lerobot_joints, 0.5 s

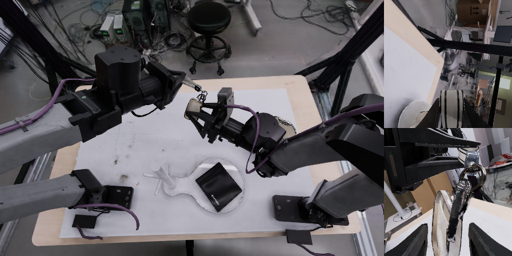R joints 52 100 20 84 -11 22, 225 30 182, 45 89 7, 84 -40 -37, 37. L joints -39 65 41 0 2 -90, 292 68 234, 69 -60 -40, 31 -25 92, 13. Camera -35 7 616, 43 5 -90, 6 -100 -3
{"right_j1.pos": 52.1, "right_j2.pos": 99.8, "right_j3.pos": 20.1, "right_j4.pos": 83.5, "right_j5.pos": -11.2, "right_j6.pos": 22.2, "right_grip.pos": 42, "left_j1.pos": -38.7, "left_j2.pos": 65.1, "left_j3.pos": 41.4, "left_j4.pos": 0.3, "left_j5.pos": 1.9, "left_j6.pos": -89.8, "left_grip.pos": 15}

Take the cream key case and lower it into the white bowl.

{"right_j1.pos": 52.3, "right_j2.pos": 99.8, "right_j3.pos": 20.2, "right_j4.pos": 83.6, "right_j5.pos": -11.8, "right_j6.pos": 22.6, "right_grip.pos": 20, "left_j1.pos": -38.8, "left_j2.pos": 65.0, "left_j3.pos": 41.5, "left_j4.pos": 0.3, "left_j5.pos": 1.9, "left_j6.pos": -89.7, "left_grip.pos": 0}
